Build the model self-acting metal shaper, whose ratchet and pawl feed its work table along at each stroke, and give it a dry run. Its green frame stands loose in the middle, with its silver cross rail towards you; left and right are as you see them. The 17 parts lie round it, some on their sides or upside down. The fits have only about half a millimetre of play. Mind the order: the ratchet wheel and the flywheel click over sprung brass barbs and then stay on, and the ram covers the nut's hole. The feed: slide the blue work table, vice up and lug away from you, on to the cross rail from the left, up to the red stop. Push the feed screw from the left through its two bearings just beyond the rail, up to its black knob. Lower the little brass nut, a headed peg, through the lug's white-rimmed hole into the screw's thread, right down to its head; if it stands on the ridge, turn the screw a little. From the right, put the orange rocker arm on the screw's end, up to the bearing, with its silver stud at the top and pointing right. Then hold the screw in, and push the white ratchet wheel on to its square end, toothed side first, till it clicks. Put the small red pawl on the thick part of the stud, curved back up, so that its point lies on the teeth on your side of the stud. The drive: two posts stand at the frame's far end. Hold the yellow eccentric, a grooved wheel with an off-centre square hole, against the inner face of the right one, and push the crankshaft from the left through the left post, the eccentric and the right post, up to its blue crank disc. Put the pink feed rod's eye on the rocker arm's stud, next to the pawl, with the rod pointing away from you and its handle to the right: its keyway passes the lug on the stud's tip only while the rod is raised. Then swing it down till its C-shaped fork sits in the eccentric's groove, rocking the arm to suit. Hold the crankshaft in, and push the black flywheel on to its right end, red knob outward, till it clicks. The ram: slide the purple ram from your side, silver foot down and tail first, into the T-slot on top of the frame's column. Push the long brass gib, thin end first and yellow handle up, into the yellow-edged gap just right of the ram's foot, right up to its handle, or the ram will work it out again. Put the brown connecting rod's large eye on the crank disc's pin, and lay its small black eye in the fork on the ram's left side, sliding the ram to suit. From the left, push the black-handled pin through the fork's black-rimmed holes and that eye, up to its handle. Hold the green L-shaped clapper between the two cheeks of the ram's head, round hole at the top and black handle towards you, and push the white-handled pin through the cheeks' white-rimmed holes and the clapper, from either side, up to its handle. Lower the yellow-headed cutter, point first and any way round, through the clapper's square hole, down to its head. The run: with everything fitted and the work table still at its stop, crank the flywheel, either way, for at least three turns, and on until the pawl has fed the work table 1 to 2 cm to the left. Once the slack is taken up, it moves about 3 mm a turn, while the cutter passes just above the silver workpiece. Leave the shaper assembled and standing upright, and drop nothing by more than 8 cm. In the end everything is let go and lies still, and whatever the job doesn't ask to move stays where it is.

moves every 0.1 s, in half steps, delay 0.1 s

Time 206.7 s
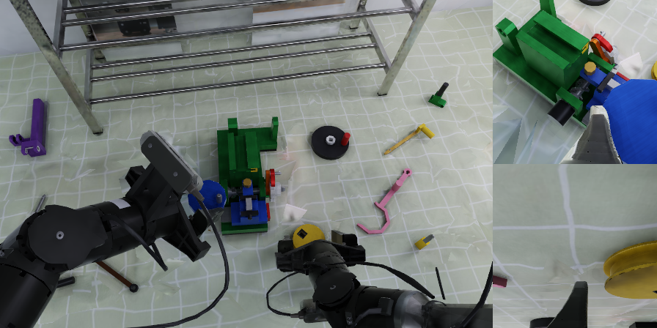C562 R529666296494577563401500490078 L488622297555567549566501425052

R501510506
R501510506
R501508504
R499504504
R502500502
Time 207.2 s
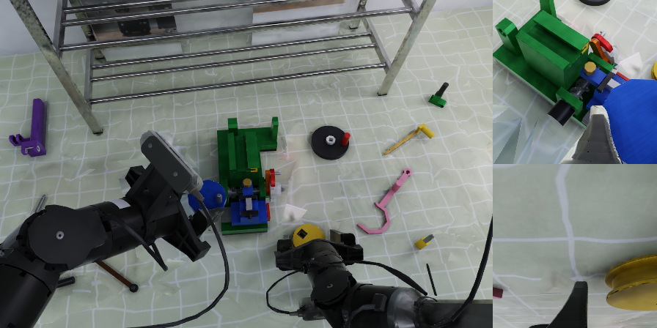C562 R529668297494577563401500490078 L488622297555567549566501425052

hold
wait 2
R500498502502502500460
R500500500502500500460
R500500500500500500460
R500500500500500500460
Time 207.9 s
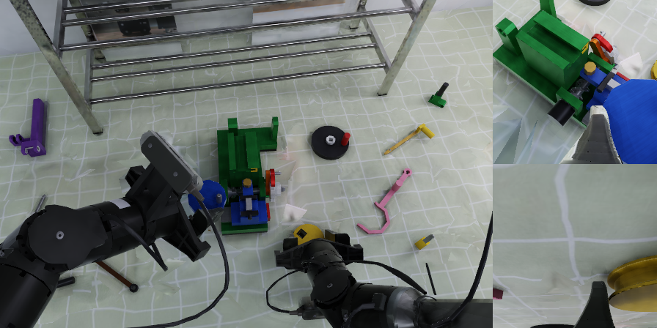C562 R529668298494577563400500490059 L488622297555567549566501425052

R500500500500500500460
R500500500500500500460
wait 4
L496484514495490491490
L492466527492480481490
L484446548483464461490
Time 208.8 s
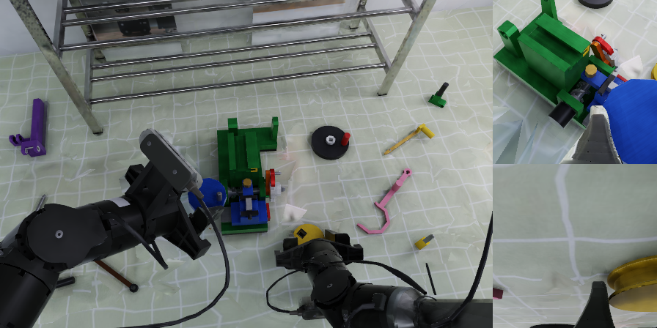C562 R529668298494577563400500490059 L488620298555566551568500427052

L476438563473452448490
R500474502500502502490 L472450573462446437490
R497448504 L470464575456446434490
R475410521500508528490 L466490574452448433490
R457382539499514552490 L464508574448450435490
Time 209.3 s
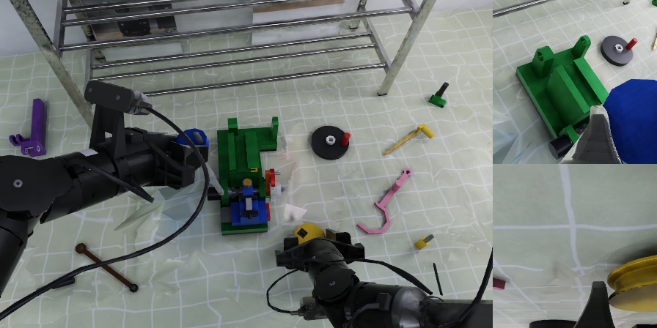C562 R529664298493578563400499491059 L481609312557557560582463457052

R440378555498518574490 L460526573446452434490
R429384561497516584490 L458538575446452436490
R428394569495516588490 L454552573444454436490
R426398575492514592490 L450562572444454436490
R430404586488512591490 L447578570444454436490
